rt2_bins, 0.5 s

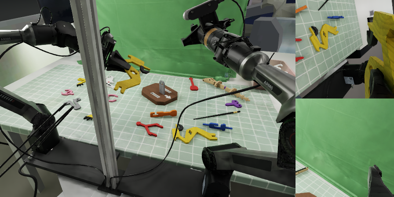R 274 -171 400, 91 41 2, 37 -84 40, 24. L 159 38 279, 20 -86 -46, -23 -50 83, 8. Camera -390 -207 531, 81 25 -54, 29 -96 0

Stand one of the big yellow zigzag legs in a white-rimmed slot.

0 109 126 117 92 100 137 196 135 124 164 107 150 153 255
